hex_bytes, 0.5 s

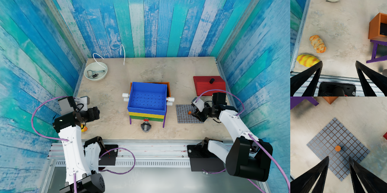R 300 792 329, -34 87 36, 72 -1 70, 43. L -318 691 288, 2 86 52, 98 -12 15, 80. Camera 852, -2 87 49, 100 2 0

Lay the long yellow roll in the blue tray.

80080080080080080083978D63B894A1277A40B1F2
